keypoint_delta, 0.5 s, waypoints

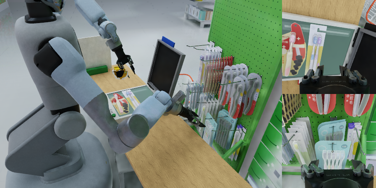R 333 737 870, 79 58 17, 21 0 -98, 85. L -56 587 1126, 45 88 -16, 78 -30 55, 42. Camera 1229, 0 54 84, 100 0 0

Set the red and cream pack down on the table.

R397468484449504523483504621 L489522633438522431430486453
